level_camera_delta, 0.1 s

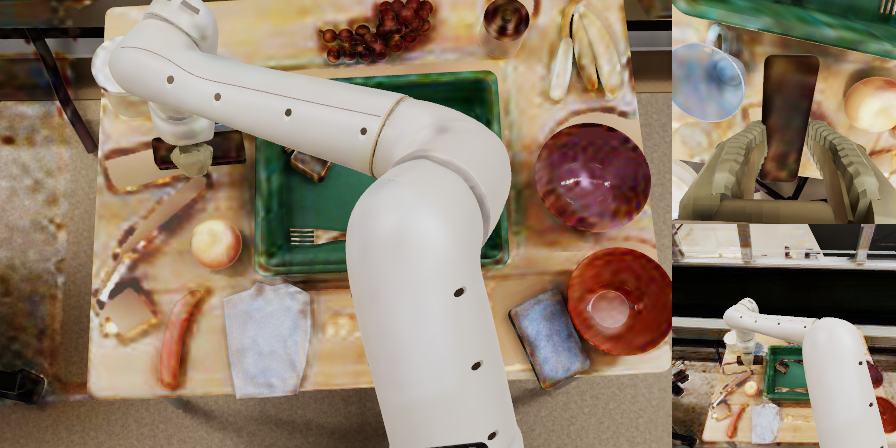R -183 1225 464, 1 100 0, 20 0 -98, 39. Camera 1323, 0 96 28, 100 0 0

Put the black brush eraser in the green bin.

R514494498500500500461
